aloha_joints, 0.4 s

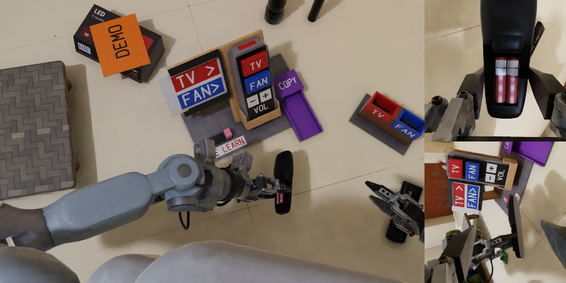R joints -75 3 -20 103 125 -11 -34, 297 -254 254, 48 73 -48, -21 -44 -87, 68. L joints 57 -54 27 -100 -117 18 -27, 275 -85 142, 15 -73 -66, 31 -60 74, 43. Camera 101 41 1190, 24 5 -97, 20 -98 0
[0.989, -0.949, 0.468, -1.746, -2.039, 0.315, -0.465, 0.43, -1.301, 0.051, -0.350, 1.793, 2.181, -0.191, -0.594, 0.67]

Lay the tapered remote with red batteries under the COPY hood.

[1.105, -0.907, 0.352, -1.536, -2.209, 0.602, 0.120, 0.00, -1.213, 0.439, -0.364, 1.589, 2.318, -0.529, -0.510, 0.68]
